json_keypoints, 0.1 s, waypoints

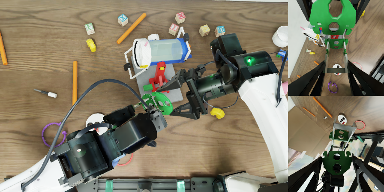R 222 -48 267, -16 84 -51, -68 -47 -56, 70. L 186 34 235, 58 -28 -77, -78 -46 -42, 50. Camera 40 33 856, 32 -3 -95, 0 -100 4
{"right": {"points": [242.0, -149.2, 328.6, 253.0, -26.8, 292.4, 191.7, -69.1, 242.1]}, "left": {"points": [116.7, 67.8, 327.0, 158.8, 17.7, 220.6, 213.2, 49.7, 249.7]}}

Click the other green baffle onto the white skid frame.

{"right": {"points": [228.3, -128.5, 327.6, 221.6, -16.9, 277.4, 182.9, -39.2, 257.1]}, "left": {"points": [117.5, 68.4, 329.9, 176.2, 27.4, 232.5, 198.0, 40.3, 244.2]}}
